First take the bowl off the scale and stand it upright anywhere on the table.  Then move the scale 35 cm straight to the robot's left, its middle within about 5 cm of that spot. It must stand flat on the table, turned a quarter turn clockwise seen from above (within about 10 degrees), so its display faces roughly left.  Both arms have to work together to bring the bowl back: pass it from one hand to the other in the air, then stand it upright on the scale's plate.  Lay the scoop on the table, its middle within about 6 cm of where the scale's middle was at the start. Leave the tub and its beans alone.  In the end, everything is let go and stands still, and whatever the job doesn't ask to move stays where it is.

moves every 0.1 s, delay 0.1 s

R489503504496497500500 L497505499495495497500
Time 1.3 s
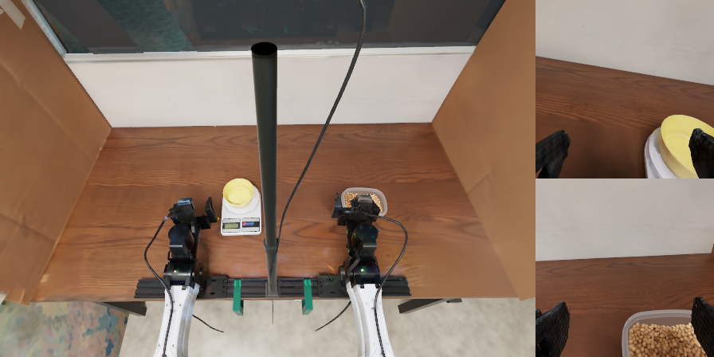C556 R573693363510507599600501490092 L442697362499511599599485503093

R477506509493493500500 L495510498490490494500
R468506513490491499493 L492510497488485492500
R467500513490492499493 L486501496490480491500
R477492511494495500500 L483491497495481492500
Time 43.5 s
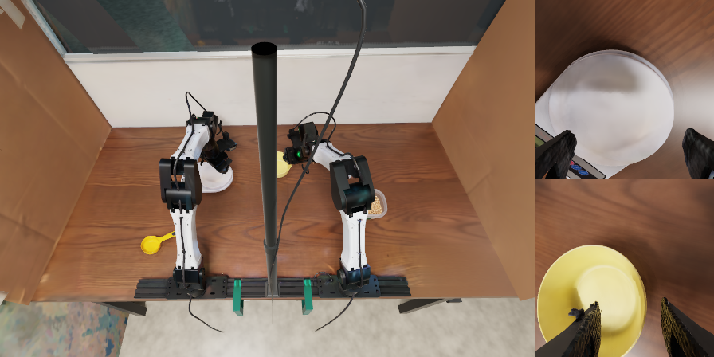C556 R524724426462581544591525533043 L453717412508599509570501429083

L528520516498520498500
L523519511497515498500
L521520508496511498500
L519522506496507499500
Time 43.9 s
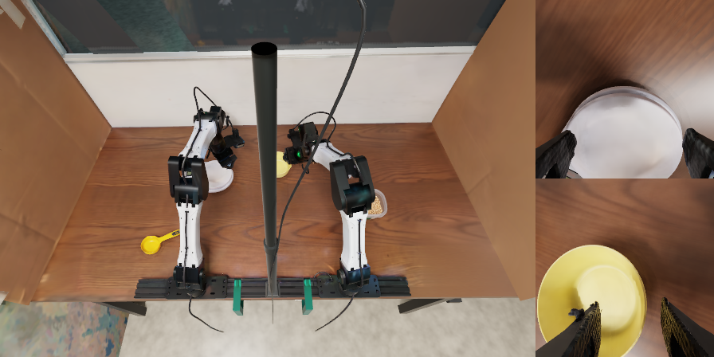C556 R524724426462581544591525533043 L458718419510599509556502418083

L518523505496505499500
L518523503496504499500
L517522503496503499500
L516522502495503499500
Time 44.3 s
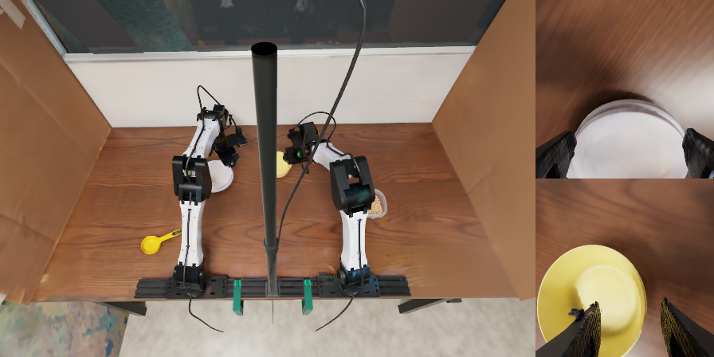C556 R524724426462581544591525533043 L461719422511599509553502416083

L516523502495502499500
L515523501495502499500
L514522498495502499500
L512520497495502499500
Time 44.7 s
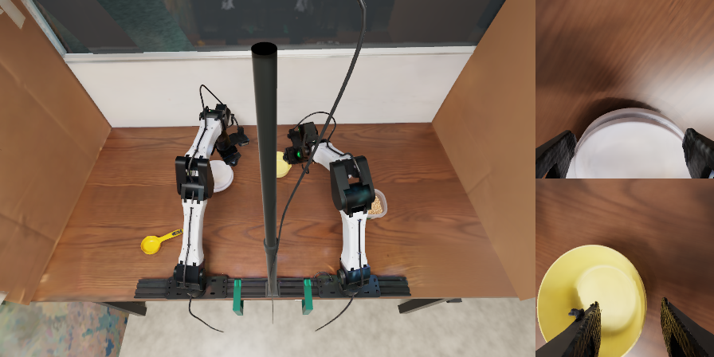C556 R524724426462581544591525533043 L462720424511599509553502415083

L512519496495502499500
L511520496495502499500
L511521496495502499500
L510518495496501499500
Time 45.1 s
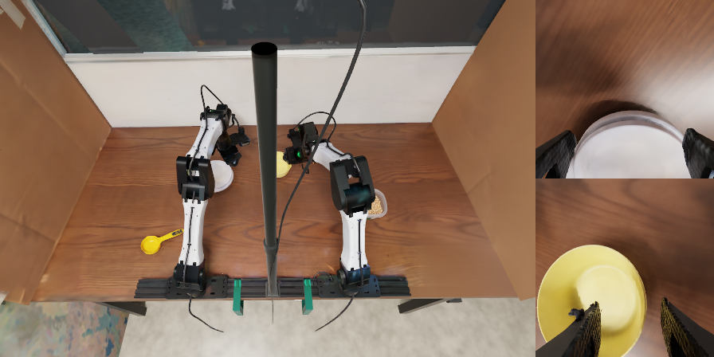C556 R524724426462581544591525533043 L463721424511599508552501415083

L506510497
L502504497
L499504498
L499503499
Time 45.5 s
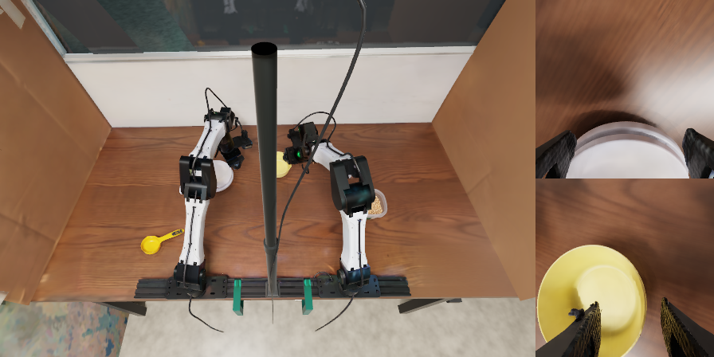C556 R524724426462581544591525533043 L465724423512599505551498414083

hold
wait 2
L500512500498500503500
L501526499497500506500
L500534498495500509500
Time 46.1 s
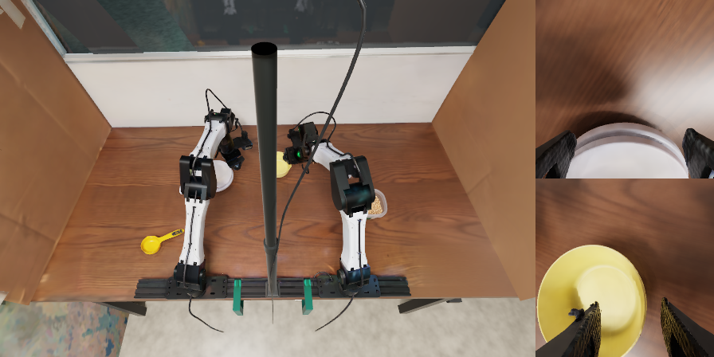C556 R524724426462581544591525533043 L466726423511599504551498414083

L497537495493500511500
L487526492493500512500
L479511492495500512500
L472498491497498512500
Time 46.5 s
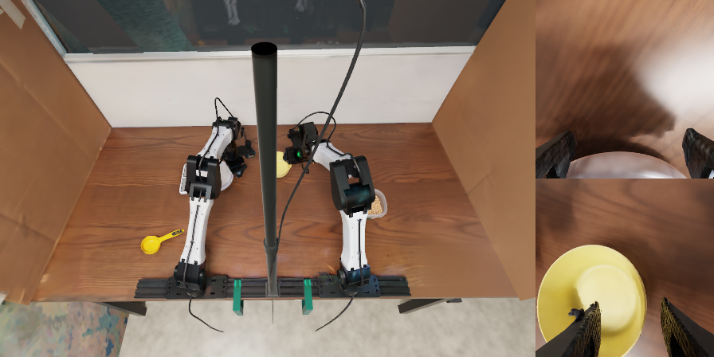C556 R524724426462581544591525533043 L466737421504600497551495414083

L469495488497498512500
L463495482497497510500
L456494480498495508500
L452493479498494506500
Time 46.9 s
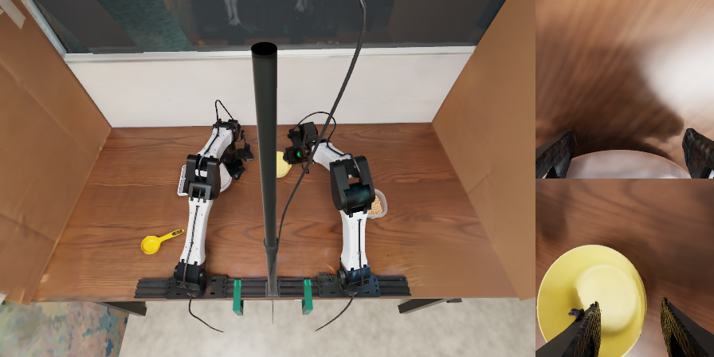C556 R524724426462581544591525533043 L462738417498600495550496414083

L449493479498493506500
L450493480499494506500
L452492479499494506500
L452492478498494505500
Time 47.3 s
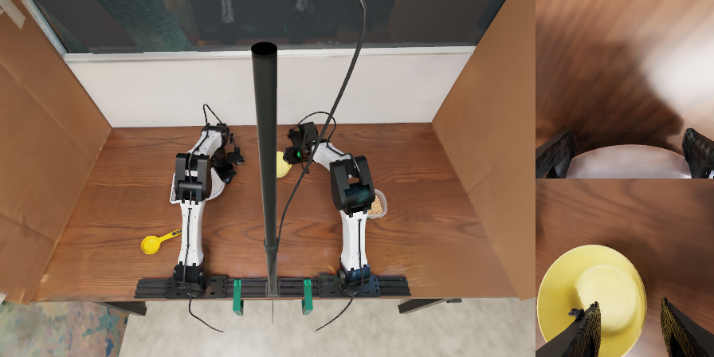C556 R524724426462581544591525533043 L452737412498600494555496417083

L453492479499495505500
L453492479499495505500
L454492479499496505500
L453493478499496505500
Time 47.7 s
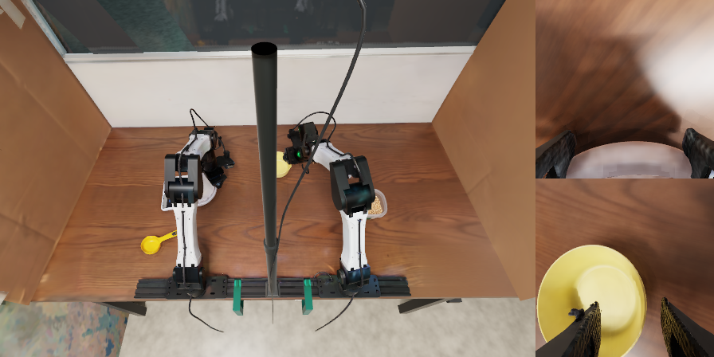C556 R524724426462581544591525533043 L443737406498600493560495420083

L452492478500496505500
L452492478500496506500
L452492478499496506500
L452492478499496506500
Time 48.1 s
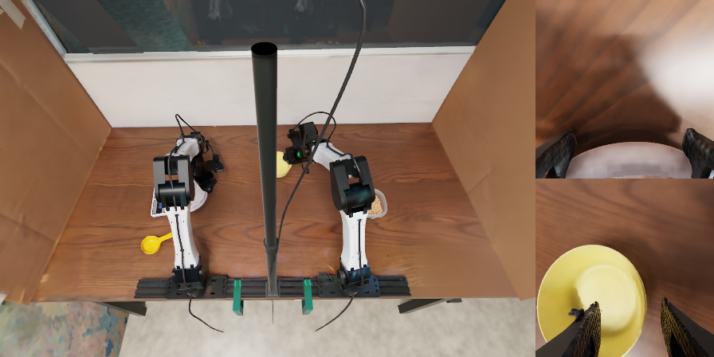C556 R524724426462581544591525533043 L433737400500600493564495423083

L453493477499497506500
L453492477499497506500
L452492477499497507500
L453492477499497507500
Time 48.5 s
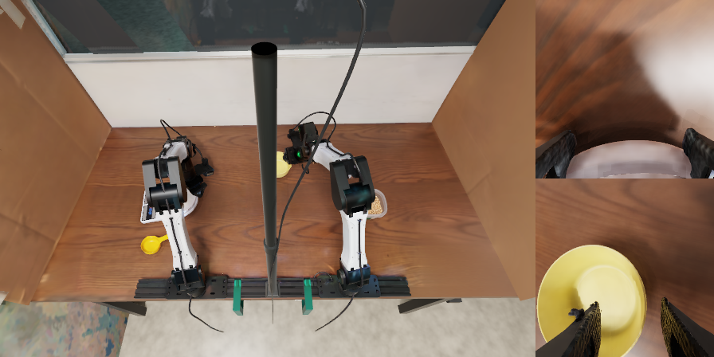C556 R524724426462581544591525533043 L424737395501600492567494426083

L454492476499497507500
L457492479499498507500
L462492481499499506500
L470493485499500507500
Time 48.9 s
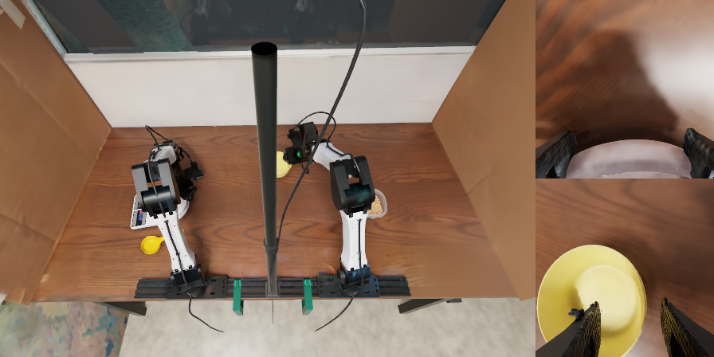C556 R524724426462581544591525533043 L415737390501600493571494429083

L474492488499500507500
L482490494498501507500
L488488500498501507500
L490477504500500506500
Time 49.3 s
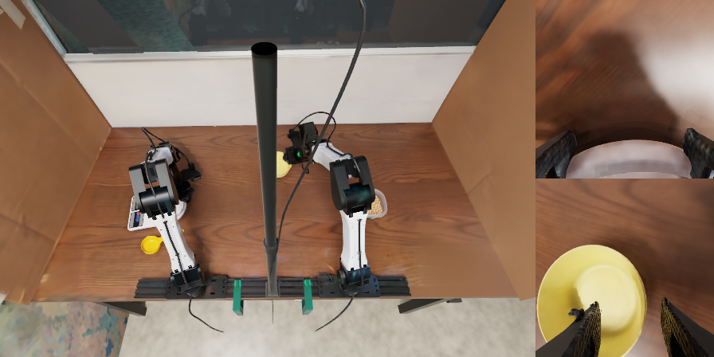C556 R524724426462581544591525533043 L414737389501600493571494430083

L493466508502500504500
L494456510506500502500
L494449510509500500500
L494456510509500500500
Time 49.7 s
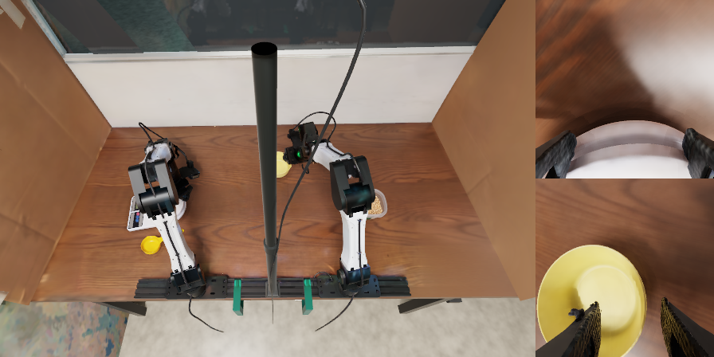C556 R524724426462581544591525533043 L413732388500599490571492430083

L494466511509500500500
L493478507507500501500
L494483504505500501500
L493483503504500501500
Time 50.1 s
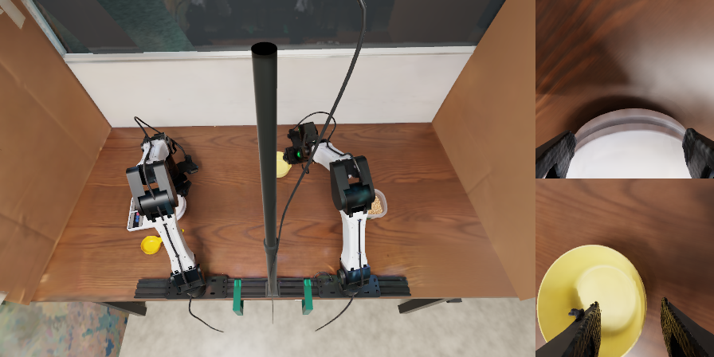C556 R524724426462581544591525533043 L413726390501600494571495430083

L493483503504500501500
L494484504504501501500
L496487504504501501500
L499493502
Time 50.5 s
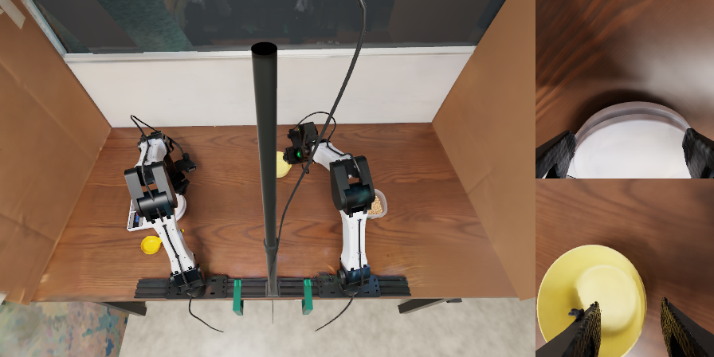C556 R524724426462581544591525533043 L412723390501600497571497430083

hold
hold
hold
L496501489502497499500
L492501477504495497500
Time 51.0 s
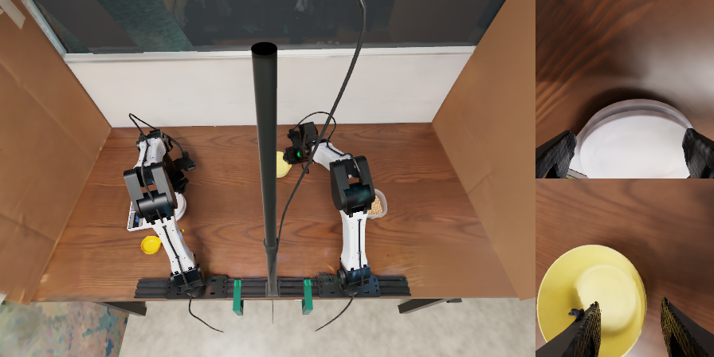C556 R524724426462581544591525533043 L412721391501600498571498429083

L490502463505492496500
L490503457505492495500
L493505459505493494500
L494507459505493493500
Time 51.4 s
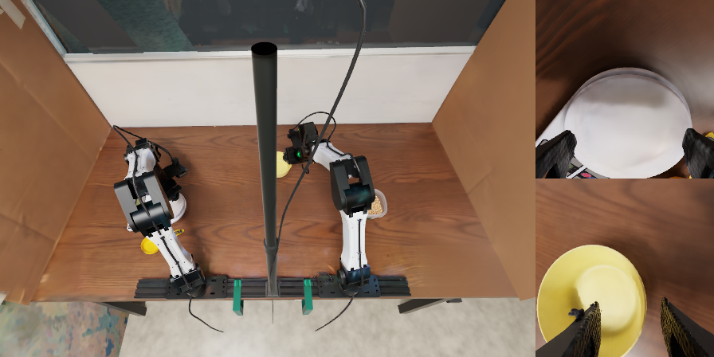C556 R524724426462581544591525533043 L406719380503600506577502436083

L495508458505493493500
L496508459505493493500
L495507460506493493505
L495507460507494492505
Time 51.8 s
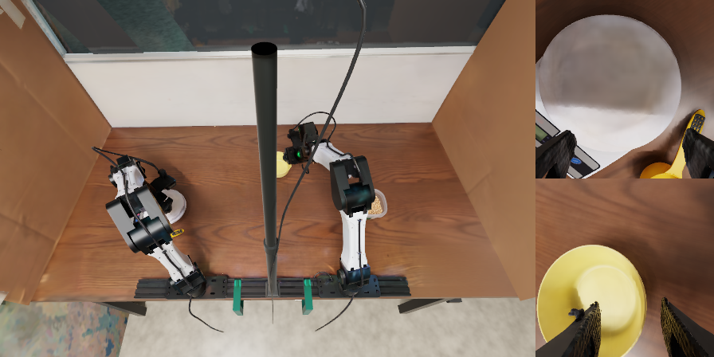C556 R524724426462581544591525533043 L402719366507599514584502445084

L496508461506494492500
L497508462507495493500
L497508462507495493500
L497508463507495493500
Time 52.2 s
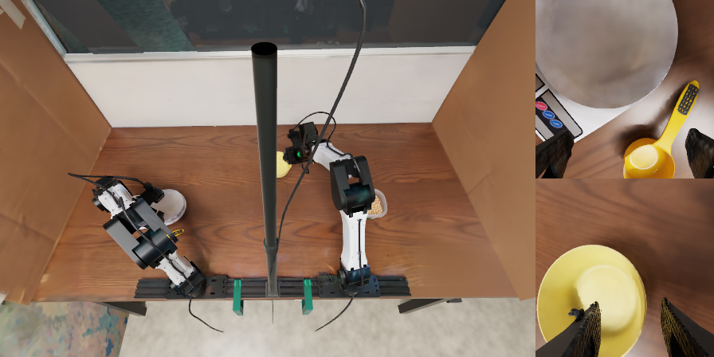C556 R524724426462581544591525533043 L397719353510597523589501455087

L498511466506497493505
L502514470505499493505
L504515474504501494500
L505514479503501495500
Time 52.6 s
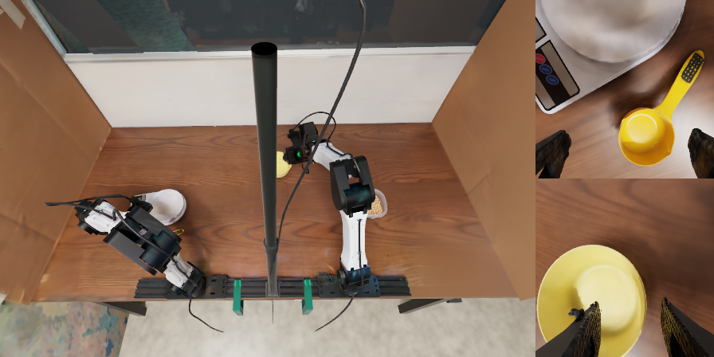C556 R524724426462581544591525533043 L393719341511595530593501463091

L506512483502502495500
L508512487502502496500
L509513489501502496500
L510514490500502495500
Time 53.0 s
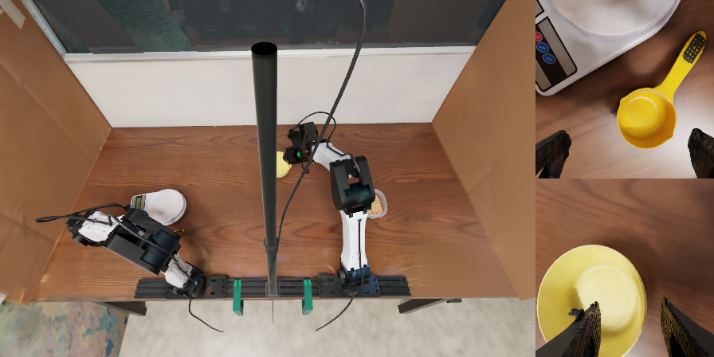C556 R524724426462581544591525533043 L391721336511594533593502463091

L508514491500501496500
L508515491500501495500
L509516491500501495500
L509515493500501495500
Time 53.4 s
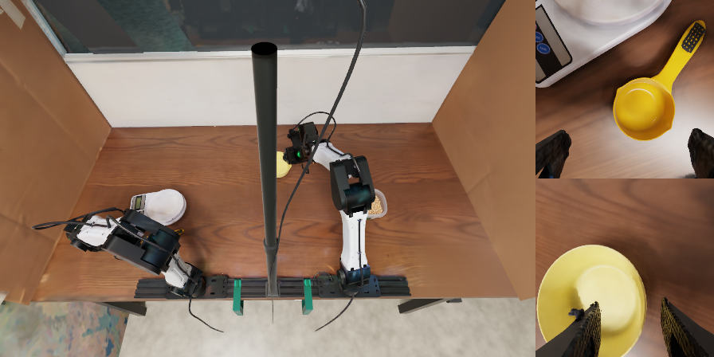C556 R524724426462581544591525533043 L391721333511594534593502463091

L510514496499501495500
L510513498499501495500
L510513499499501495500
L510513499499500495500
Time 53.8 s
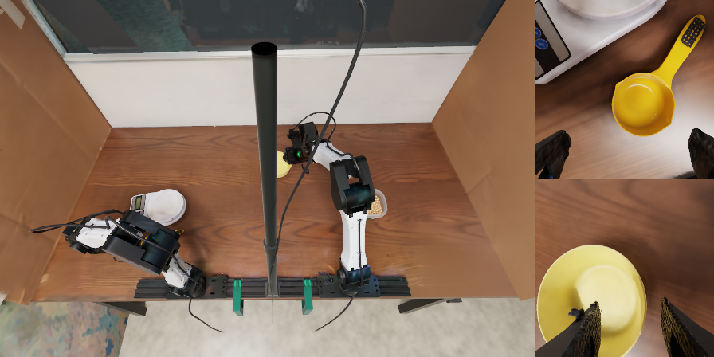C556 R524724426462581544591525533043 L390722332511593534593502462091

L510513499499500495500
L508511499499500495500
L505507500500500497500
L503503501
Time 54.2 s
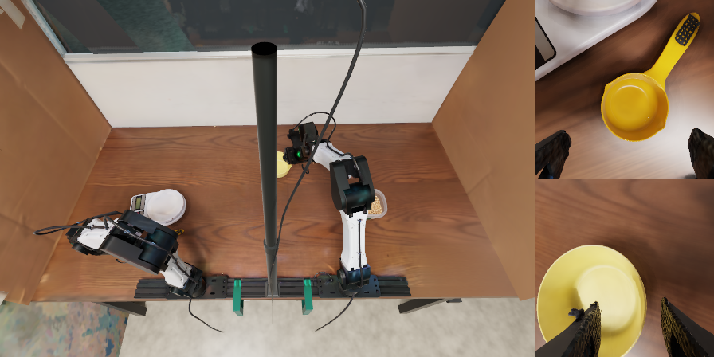C556 R524724426462581544591525533043 L393725332515593533593499462091

L501501501
hold
hold
R502510503500501499500 L506508503
R504520506 L511516506
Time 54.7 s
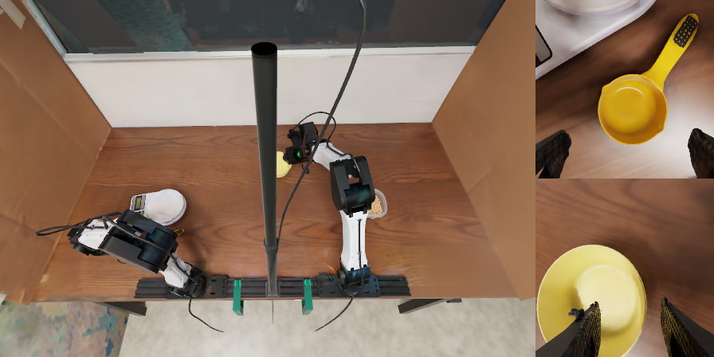C556 R524724426462581544591525533043 L393725332515593533593499462091

R500529510500502499500 L513522508
R498536511 L511523510
R496530509498502499495 L508519508
R495520509499501499495 L507516506499498497500
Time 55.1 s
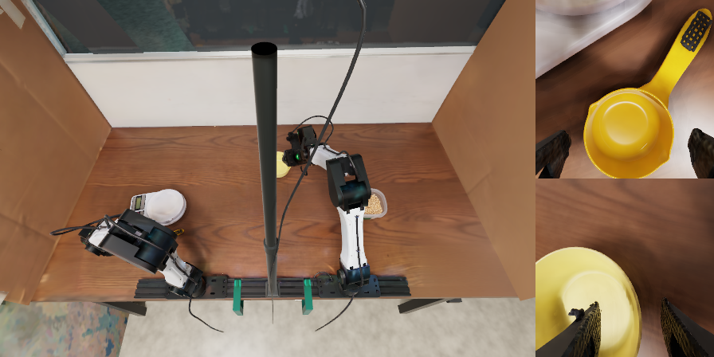C556 R524732429462581544591525533043 L395733334514593534592500461091

R495504510502501500483 L504508504499498498489
R496498510503501500485 L503503502499499498489
R498499506502501500493 L502501501499499499494
R498501504
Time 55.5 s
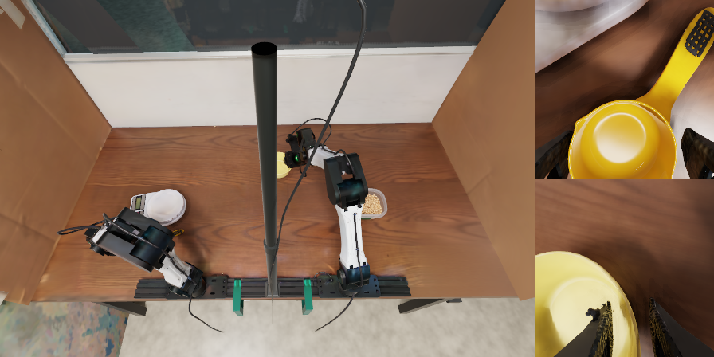C556 R524735430462581544591525532025 L396736335515593534592499462081

R498501504 L502500501
R498501504
R499501503500501499475 L501500501500500499475
R499500502500501499475 L500500500500500500475
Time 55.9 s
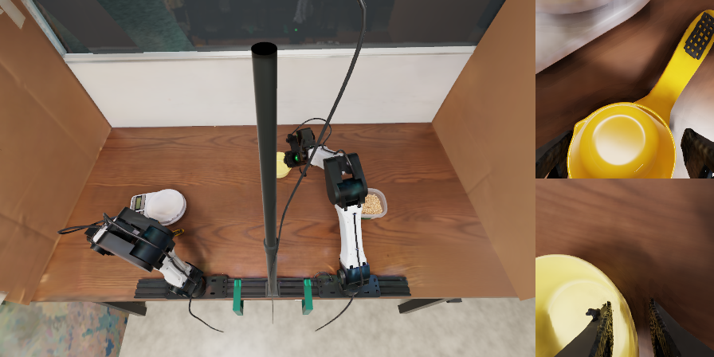C556 R523735431462581545591525532017 L397736336515593533593498462075

R499501500500500499492 L500500500500500500488
R499502499500500499491 L500500500500500500493
R499502499500500499492 L500500500500500500493
R499502499 L500500500500500500493
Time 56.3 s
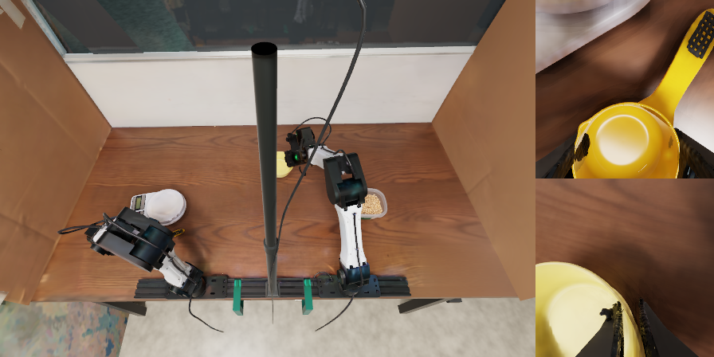C556 R523735432463581546592525531010 L397736336515593533593498462063

R499490499 L500485500
R500478499 L500470500
R499468499 L495458502
R499457503503499502492 L484451507503500508490
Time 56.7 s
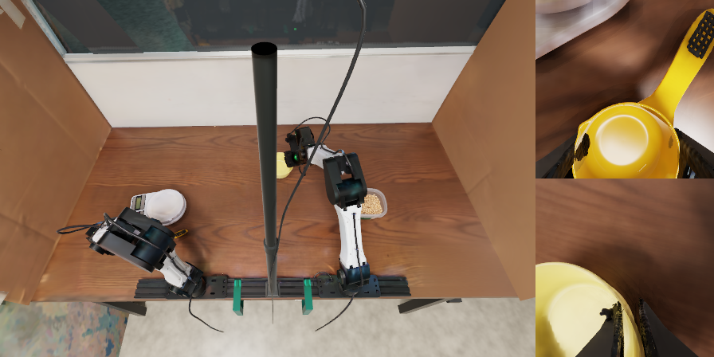C556 R524735430465583543592524530009 L400733334521593531592491463063

R498458506505499502492 L485465506503500507490
R497461507506499503492 L488479505502500506490
R498464506506499503492 L492488503502500504490
R498466505506499503492 L493489503502500504490
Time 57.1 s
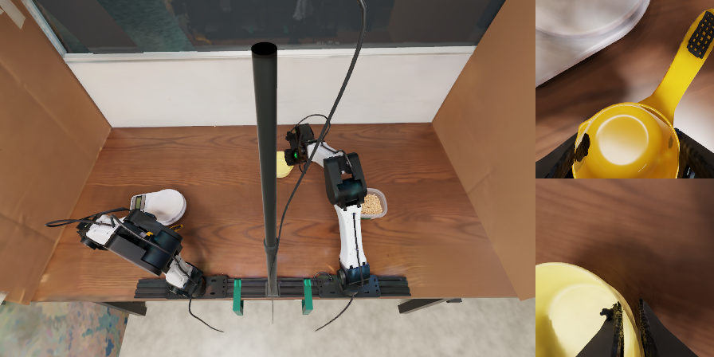C556 R524733430465584541593524529009 L398725335518593532593495463063

R498467505506499503492 L492489503502500504490
R498467505506499503492 L492489503502500504490
R498469505506499503492 L493491503501500504490
R499476504505500502492 L496494502
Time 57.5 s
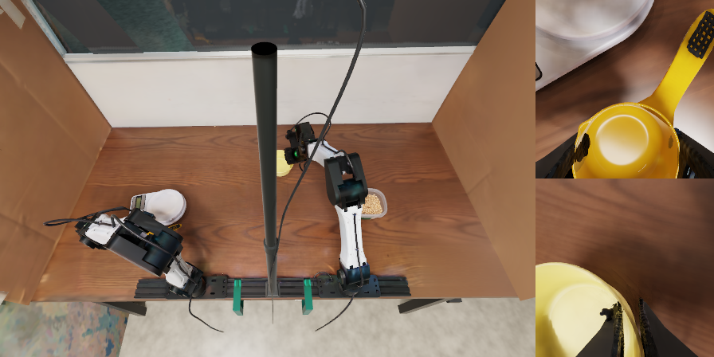C556 R524729431465583543593524530009 L397723335517593533593497463063

R499488501 L498497501
hold
R500505499
R500505499
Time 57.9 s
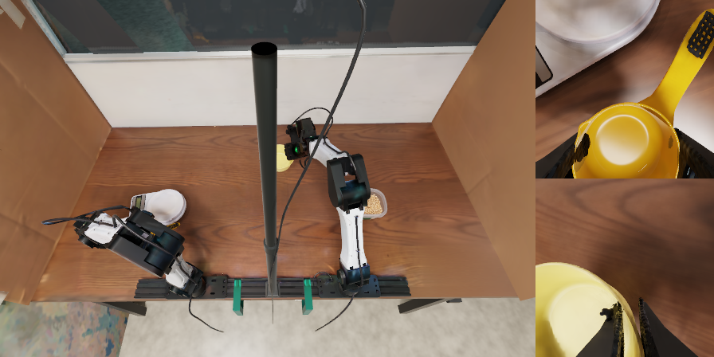C556 R523723432464581546592524531009 L396722336515593533593498463063

R499505499
R499505498
R499505499
R500505499
R500505499
R500504499
R500505499
R500504499 L513501506
R500504499 L527501512
R501504499 L539503516
R501504499 L543508515500497497490
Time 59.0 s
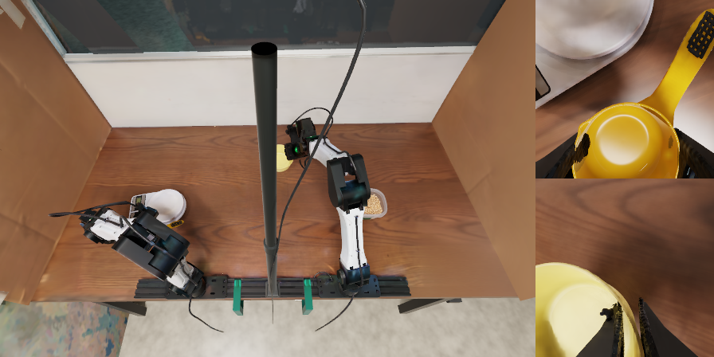C556 R523723432464581546592524531009 L401720339514593533592501460063

R500504499 L543510514499496496490
R500504499 L532510507498495496490
R501504499 L532510507498494496490
R501504499 L534510509497495497490
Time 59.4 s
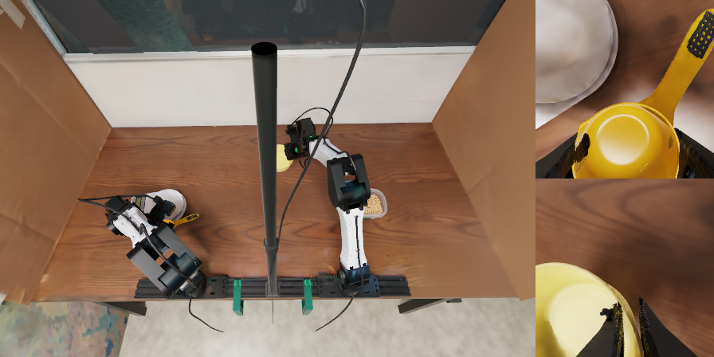C556 R523723432464581546592524531009 L413720345514593534591501459063

R500504499 L541511512497495497490
R500504499 L530510507497494497490
R500504499 L529511505496493497490
R501504499 L532512507496493498490
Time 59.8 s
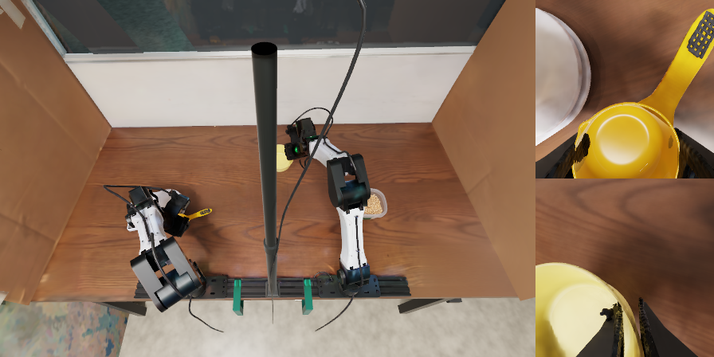C556 R523723432464581546592524531009 L424720351515593535591501458063

R500504499 L538512510497494498490
R500503499 L526512505496493498490
R500503499 L525512504496492498490
L528512507496493499490
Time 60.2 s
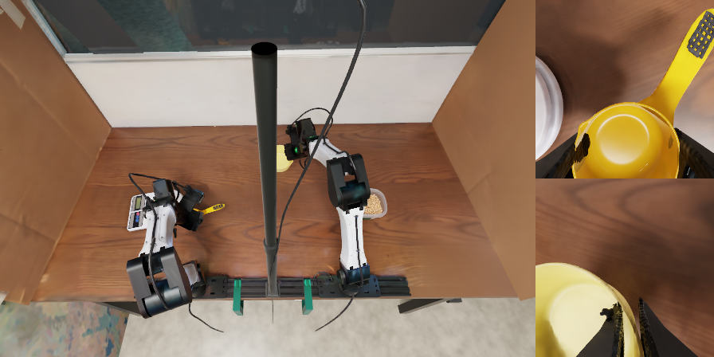C556 R523724432464581546592524531009 L436721356516592535590501457063

L535513510496494499504
L524514505495493499490
L522514506495492500493
L525512510496493500493
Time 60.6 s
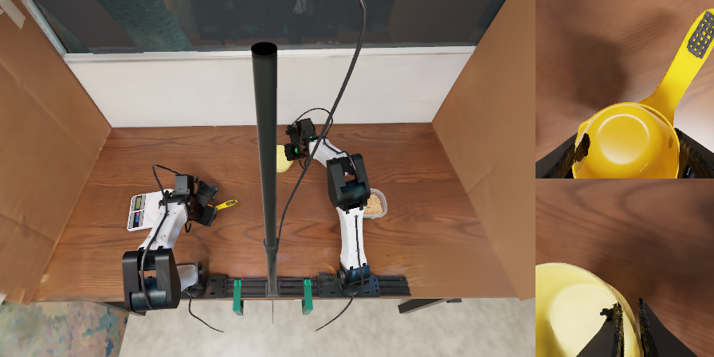C556 R523724432464581546592524531009 L447722361517592535590500457063

L531510515497494500493
L521507513498494501490
R498498496 L521507516499493501490
R495495492 L524512518500494502490
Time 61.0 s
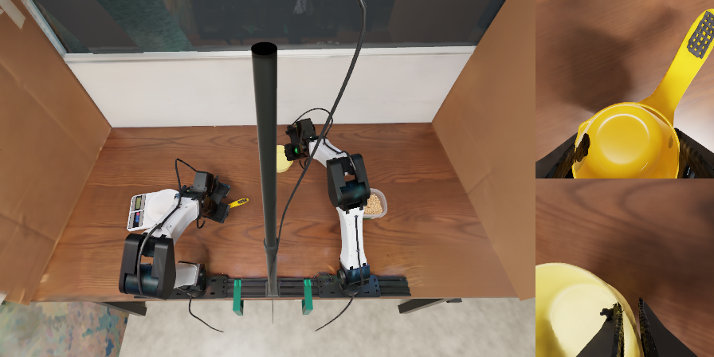C556 R523725432464581546592524531009 L458724364517593532591498458063

R494492489 L528514519500495502490
R486482482 L518523514499495502490
R479472476504499501492 L508531510499495502490
R476462472506498501492 L500530505499495502490
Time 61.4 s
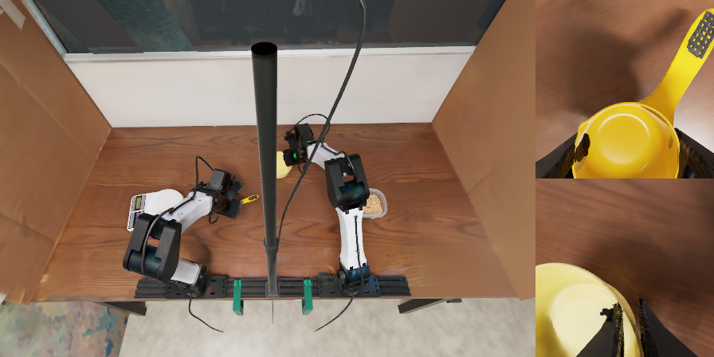C556 R521730425464584540592525530009 L468728370517592534591498459063

R475454473507497501492 L496530496497497502490
R484459483507499501492 L493525490496498503490
R485466481506498500492 L493520490496498503490
R485472475505497500492 L493515491496499503490
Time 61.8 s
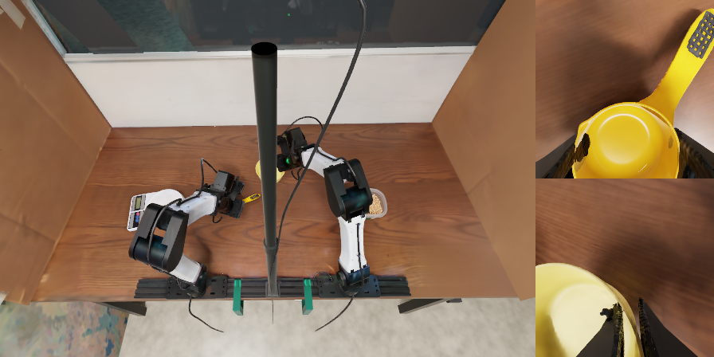C556 R513723416460583540590526535009 L469733372517592535592498461063

R488475480505498500492 L494514492497499503490
R484472479506496500492 L494514492497499503525
R482472477506495501492 L494514492497499503525
R486473481506496500492 L495512493497499502516
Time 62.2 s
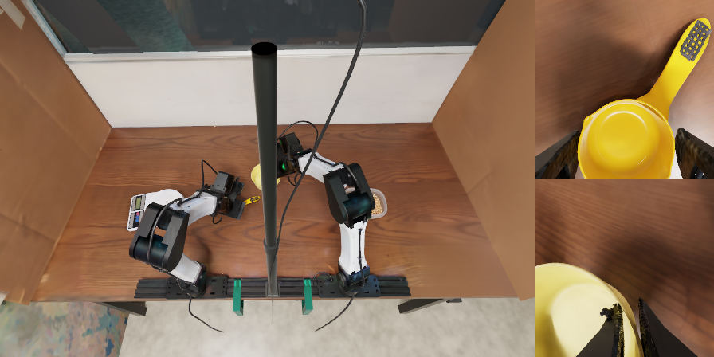C556 R508723407459584536588526539009 L468734371516592535592498462079

R483474479506494501492 L497494496
R482475476506493501492 L498477498
R486477480506494501492 L500474502
R485476482506494501492 L502457513507501496493
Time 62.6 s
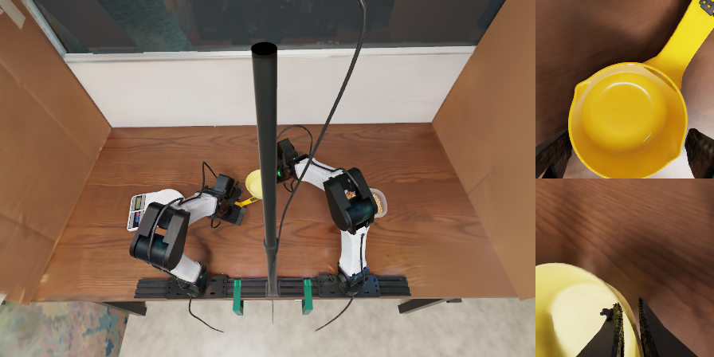C556 R502722398456584533585526546009 L466736366513595527593498463087

R486476483506494501492 L500449512508502493493
R484476479506494501492 L499444509508503492500
R488477485506495501492 L501455511508503492500
R488477485506495501492 L499457507508505489483
